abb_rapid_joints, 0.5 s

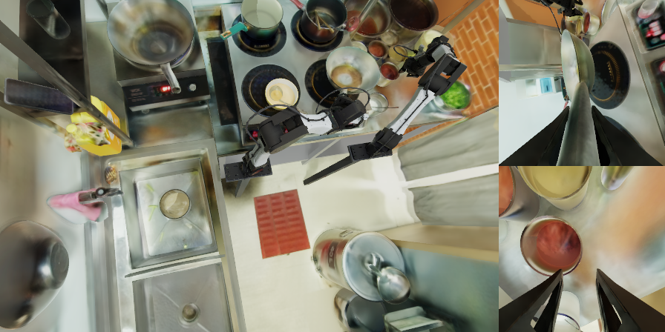R joints -42 143 115 -49 -3 -8, 403 -645 325, 21 -10 -97, -55 -83 -3, 47. L joints -77 95 59 5 -36 67, 201 -122 522, 73 -54 -41, -38 19 -91, 31. Camera -212 437 1382, 21 -14 -97, -18 -98 10
T_ROB_R: MoveAbsJ [-41.7,142.6,114.9,-49.0,-3.5,-7.5], vmax, fine, tool0;
T_ROB_R: g_MoveTo 47.3;
T_ROB_L: MoveAbsJ [-76.8,95.0,58.8,5.5,-36.3,66.6], vmax, fine, tool0;
T_ROB_L: g_MoveTo 31.1;

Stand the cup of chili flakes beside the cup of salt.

T_ROB_R: MoveAbsJ [-41.2,143.4,117.4,-50.4,-2.0,-5.9], vmax, fine, tool0;
T_ROB_R: g_MoveTo 48.1;
T_ROB_L: MoveAbsJ [-77.6,97.8,57.2,6.4,-42.1,65.4], vmax, fine, tool0;
T_ROB_L: g_MoveTo 0.0;
